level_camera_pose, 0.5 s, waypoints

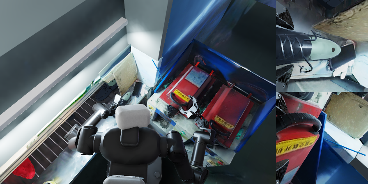R 356 1130 527, -37 28 89, 60 -66 45, 92. L -146 1374 590, 31 76 57, 88 0 -48, 83. Camera 1351, 0 89 46, 100 0 0
R589782382463528589560434545092 L464844397531576557588500452083

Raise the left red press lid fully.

R590771383465525590562434542092 L464844397531576557588500452042
